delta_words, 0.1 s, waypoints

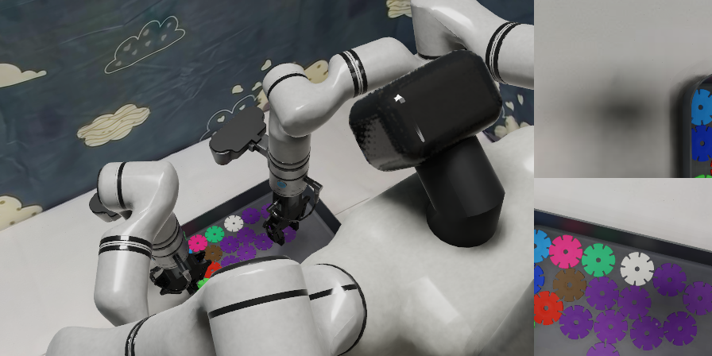R 31 965 565, 0 100 -1, 65 1 76, 29. L -121 989 477, 12 99 9, 83 -14 54, 3. Camera 1019, 0 82 57, 100 0 0

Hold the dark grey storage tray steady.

R right 4 up 10 away 7 tipaway 1 close 8 L near 1 tipaway 0 close 3
